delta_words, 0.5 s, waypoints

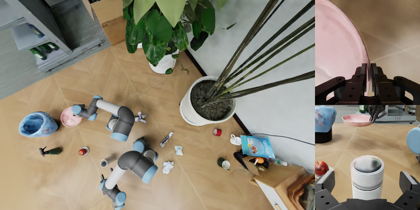R -453 1190 -343, -55 25 80, 82 0 57, 85. L -775 1235 172, -40 92 -5, 91 40 13, 6. Camera 1437, 0 97 22, 100 0 0

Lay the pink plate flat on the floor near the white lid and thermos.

R right 0 tipaway 0 open 1 L left 14 down 18 near 261 ccw 39 close 6
